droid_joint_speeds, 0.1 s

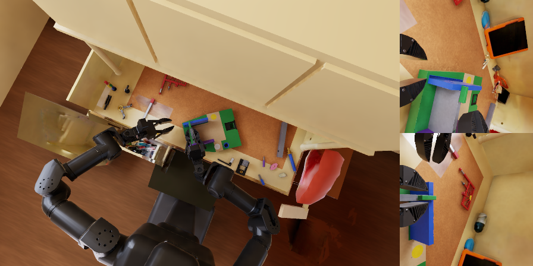R joints -58 -23 70 -109 -81 34 -47, 509 129 140, 71 53 -47, 59 -81 0, 18. L joints -53 80 -77 -105 71 3 -16, 511 252 80, 62 -65 -45, -69 -72 9, 29. Camera 413 46 1126, 11 4 -99, 38 -93 0

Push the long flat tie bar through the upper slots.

[0.00, 0.00, 0.00, 0.00, 0.00, 0.00, 0.00, 0.80, -0.14, 0.06, 0.08, -0.10, 0.23, 0.52, 0.22, 0.68]
